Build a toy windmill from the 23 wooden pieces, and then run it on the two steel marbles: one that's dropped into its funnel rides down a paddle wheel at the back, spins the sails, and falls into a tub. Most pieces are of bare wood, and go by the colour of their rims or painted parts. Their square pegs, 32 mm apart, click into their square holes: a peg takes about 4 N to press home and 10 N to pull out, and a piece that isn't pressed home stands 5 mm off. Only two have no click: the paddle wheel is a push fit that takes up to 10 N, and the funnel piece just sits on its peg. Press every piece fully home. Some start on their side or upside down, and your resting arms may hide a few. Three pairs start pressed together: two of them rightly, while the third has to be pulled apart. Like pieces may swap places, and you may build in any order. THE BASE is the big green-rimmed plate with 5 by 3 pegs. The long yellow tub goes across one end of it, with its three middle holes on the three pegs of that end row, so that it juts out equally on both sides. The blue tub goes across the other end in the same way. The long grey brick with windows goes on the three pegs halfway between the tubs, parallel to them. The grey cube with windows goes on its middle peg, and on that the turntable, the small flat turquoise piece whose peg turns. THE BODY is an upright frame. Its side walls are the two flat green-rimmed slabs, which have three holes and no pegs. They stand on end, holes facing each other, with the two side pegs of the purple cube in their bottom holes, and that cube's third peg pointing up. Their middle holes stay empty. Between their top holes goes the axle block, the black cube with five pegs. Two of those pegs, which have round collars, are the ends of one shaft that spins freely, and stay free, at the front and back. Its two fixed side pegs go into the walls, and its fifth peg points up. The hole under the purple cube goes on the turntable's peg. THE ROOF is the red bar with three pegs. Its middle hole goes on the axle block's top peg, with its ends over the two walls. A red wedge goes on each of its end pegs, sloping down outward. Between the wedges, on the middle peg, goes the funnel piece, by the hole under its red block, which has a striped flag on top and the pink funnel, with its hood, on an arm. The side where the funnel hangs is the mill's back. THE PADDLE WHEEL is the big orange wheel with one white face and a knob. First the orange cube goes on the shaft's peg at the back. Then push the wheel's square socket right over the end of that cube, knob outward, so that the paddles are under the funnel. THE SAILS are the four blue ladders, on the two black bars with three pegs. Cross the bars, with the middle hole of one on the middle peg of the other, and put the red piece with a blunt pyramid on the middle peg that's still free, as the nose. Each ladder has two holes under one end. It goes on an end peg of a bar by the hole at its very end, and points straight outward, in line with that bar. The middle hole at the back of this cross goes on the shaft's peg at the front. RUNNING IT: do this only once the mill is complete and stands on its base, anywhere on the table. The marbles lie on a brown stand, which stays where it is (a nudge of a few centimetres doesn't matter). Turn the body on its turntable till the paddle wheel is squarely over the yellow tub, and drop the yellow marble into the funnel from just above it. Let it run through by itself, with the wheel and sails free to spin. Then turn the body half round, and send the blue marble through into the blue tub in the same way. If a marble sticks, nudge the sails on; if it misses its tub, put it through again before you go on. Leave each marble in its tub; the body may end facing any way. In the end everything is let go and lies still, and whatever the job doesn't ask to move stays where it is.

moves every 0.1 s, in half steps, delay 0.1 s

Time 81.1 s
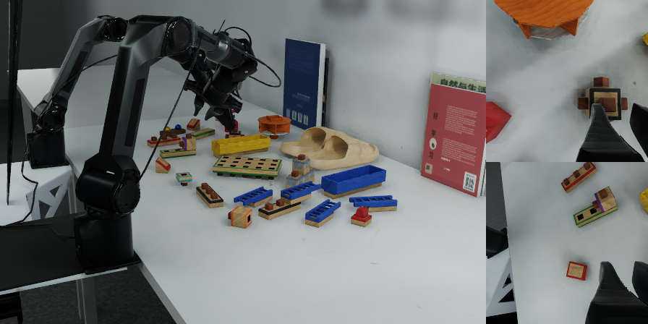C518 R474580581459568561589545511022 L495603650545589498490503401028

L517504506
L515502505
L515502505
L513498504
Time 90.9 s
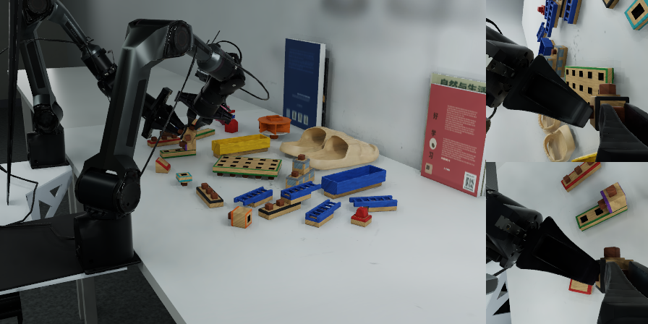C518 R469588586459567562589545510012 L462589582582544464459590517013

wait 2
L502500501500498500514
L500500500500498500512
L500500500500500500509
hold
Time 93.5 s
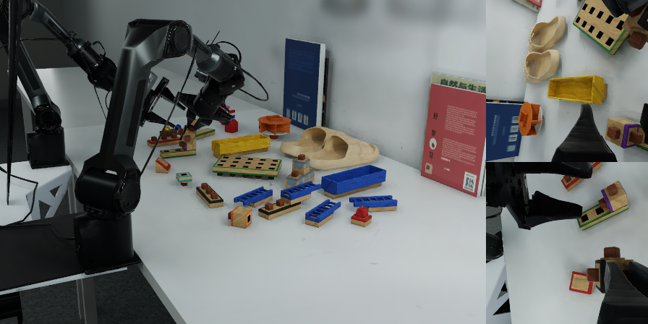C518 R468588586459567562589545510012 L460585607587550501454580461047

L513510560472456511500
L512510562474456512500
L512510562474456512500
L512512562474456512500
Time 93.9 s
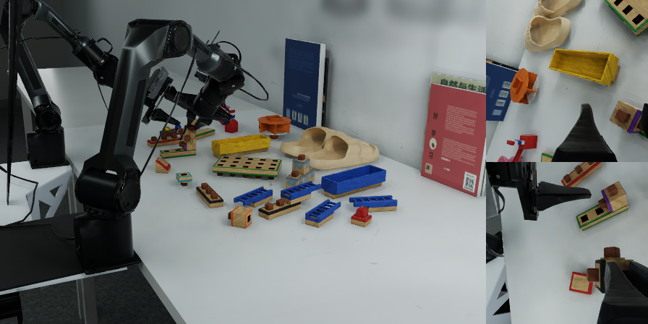C518 R468588586459567562589545510012 L463586616582556513461571441047

L510512561472454511500
L508510560472454511500
L507510557472454511500
L507510557472456511500
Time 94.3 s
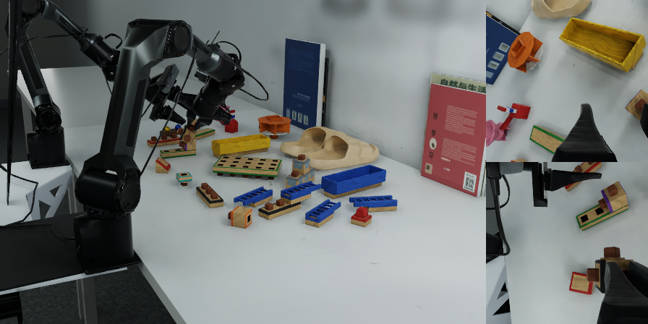C518 R468588586459567562589545510012 L464588625574563524474560424047

L506510556473456509500
L504510555473454509500
L504510555475454510500
L503510553475454510500
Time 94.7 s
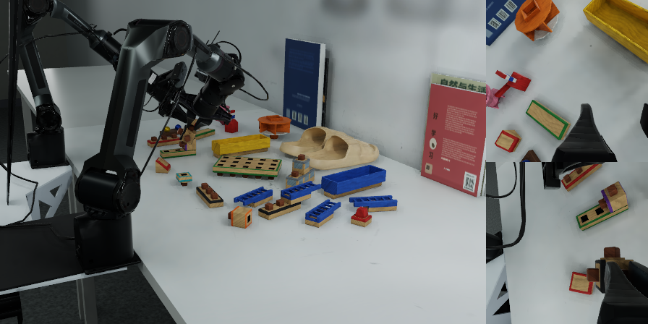C518 R468588586459567562589545510012 L466589634564570531491547412047

R495500511499496497490 L503510553475454510500
R488500519499490493490 L501510552475454510500
R480506532495484487490 L501510552475454510500
R470514539492480485490 L500510549476454508500
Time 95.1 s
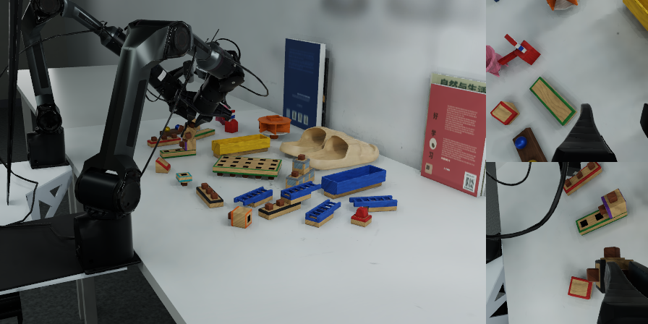C518 R468586589460568562590542512012 L467590641554576535508537407047

R458518549490474479490 L500510549476456508500
R452522557488472474490 L501510547476456508500
R464520538489478481490 L498508535481468506500
R462522537490482479490 L498508532481468506500
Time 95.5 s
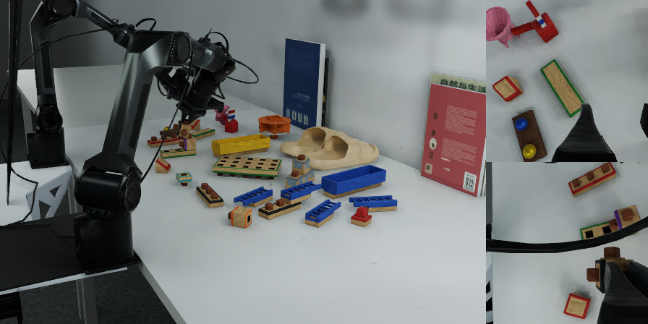C518 R461587599462575554592530525012 L467592649541584537531525408047

R458522544491482473490 L498508535480466508500
R470520539494486477490 L500506531484472505500
R459522542494486475490 L499506533483470507500
R455524547494486471490 L500508536481468506500
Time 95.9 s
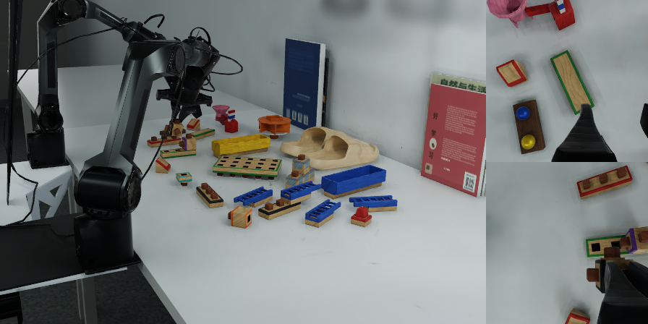C518 R455589607467581549593518533012 L468592654533588535544518412047

R468522538495490473490 L500506531484472505500
R469530531495494478490 L498508532481468506500
R472536526498496481490 L498510535478464509500
R485532517498498486490 L497508528483472507500
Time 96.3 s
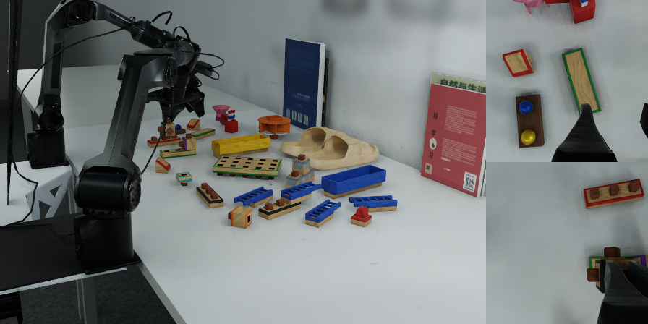C518 R450591614476585547592505538012 L468594659525592531558512419047

R496532509497500492490 L497512528480472508500
R502530505 L499516529479468507500
R504522504 L497512523481474506500
R505518503 L497516519484480505500
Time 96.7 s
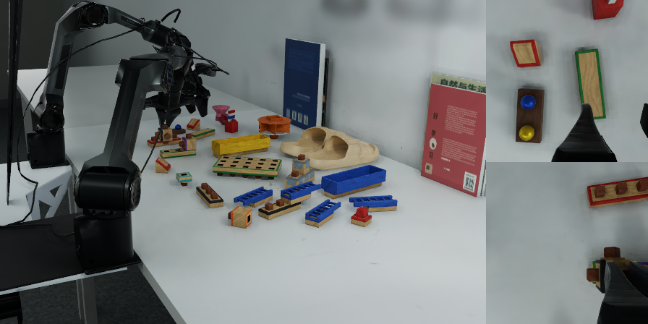C518 R448595615478586547592503538012 L468596663517595525570506429047

R503518499 L498518517487484505500
R503518499 L498518517489486504500
R503516499 L498514513492488503500
R503514499 L497514510495492502500
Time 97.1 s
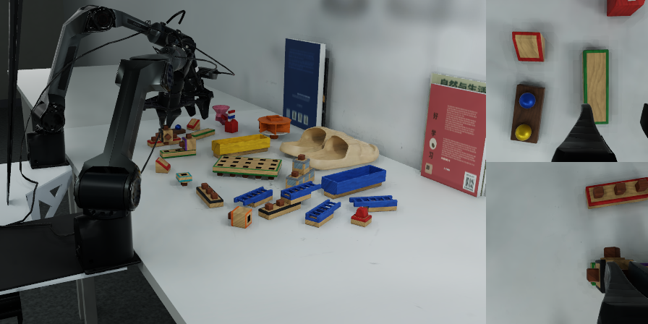C518 R448595615478586547592503538012 L469599665514597520574503433047

R503512499 L498514508497494501500
R503508499 L499516511
R501506498 L501518512
L502514510
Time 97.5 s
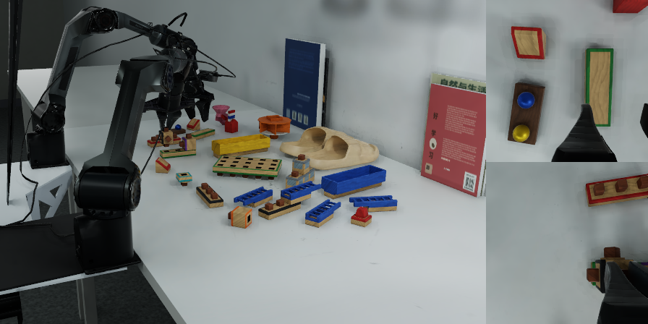C518 R449597615478586546593503538012 L469601665513597519575503434047

L502508510
L498504508
L498502508
L498502508
L498502508
L499502506
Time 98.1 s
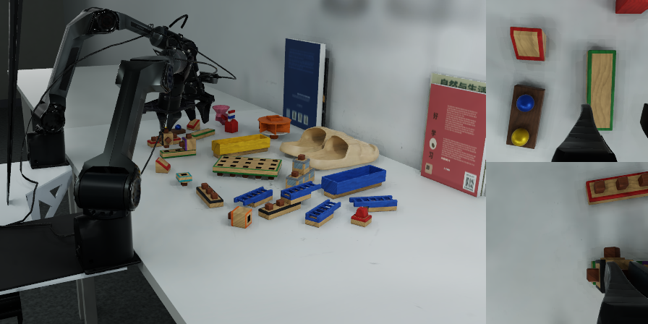C518 R449597615479586546593503538012 L469602666513597519576503435047

hold
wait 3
R500502500
R501506498
R501508498
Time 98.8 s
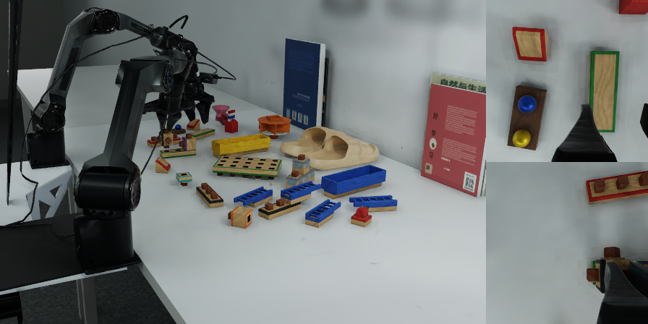C518 R449598614479586546593503538013 L468602666513597519576503435047

R500504500
R499498502
R499496502
hold
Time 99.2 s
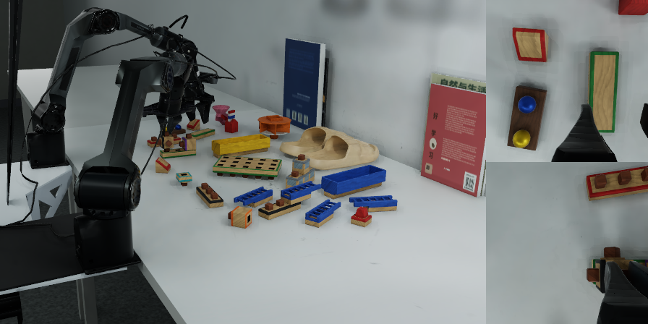C518 R449599614479587546593503538013 L469602666513597519576503435047

hold
R500496500
R500496500
R500496500
